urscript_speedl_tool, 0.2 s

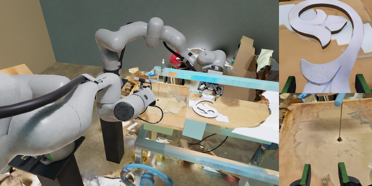R 31 548 765, 25 45 86, 96 1 -28, 38. L 419 642 896, -36 56 -75, -91 -4 41, 79. Camera 652, 0 56 83, 100 0 0

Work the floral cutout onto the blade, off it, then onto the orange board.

speedl(in_tool([0.000, 0.000, 0.000, 0.00, 0.00, 0.00]), a=5) # right
rq_move(141) # right
speedl(in_tool([-0.002, -0.003, 0.000, 0.01, -0.01, -0.01]), a=5) # left
rq_move(21) # left
